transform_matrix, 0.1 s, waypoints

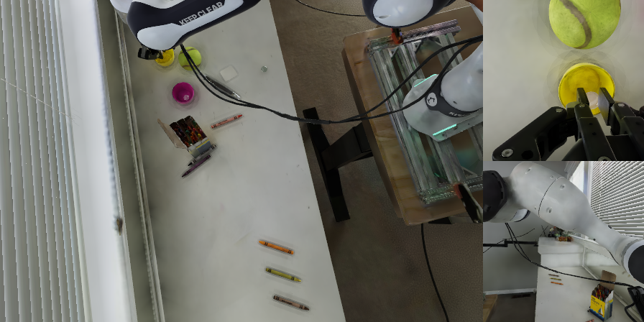R 687 -326 49, 0 0 -100, 49 87 0, 18. Camera 578 153 800, -4 -17 -98, -97 25 0
matrix: -0.869 0.494 0.005 0.687 0.494 0.869 -0.001 -0.326 -0.005 0.002 -1.000 0.049; gripper: 0.018

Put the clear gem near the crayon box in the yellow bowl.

matrix: -0.869 0.495 0.002 0.684 0.495 0.869 0.001 -0.330 -0.002 0.002 -1.000 0.042; gripper: 0.000
